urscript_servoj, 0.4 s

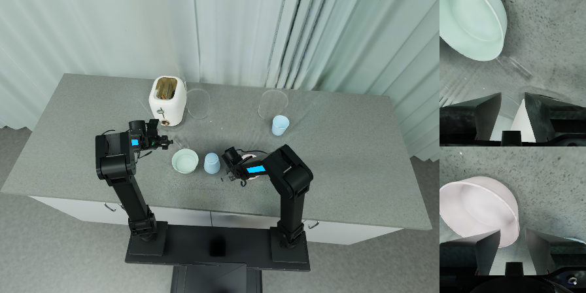R joints 39 107 44 -6 19 8, 295 -80 58, 43 -4 -90, -42 88 -24, 33. L joints 12 106 49 -3 29 9, 393 257 107, 51 -37 -78, 17 93 -34, 30. Camera -155 -8 1072, 49 2 -87, 5 -100 0
servoj([0.6834, 1.8691, 0.7666, -0.1056, 0.3353, 0.1368]) # right
rq_move(153) # right
servoj([0.2151, 1.8473, 0.8630, -0.0560, 0.5103, 0.1497]) # left
rq_move(162) # left

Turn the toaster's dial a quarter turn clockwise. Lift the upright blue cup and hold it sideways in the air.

servoj([0.6502, 1.7451, 0.8374, -0.3067, 0.3189, 0.1043]) # right
rq_move(152) # right
servoj([0.2975, 2.0329, 1.0128, 0.0172, 0.6496, 0.1825]) # left
rq_move(167) # left
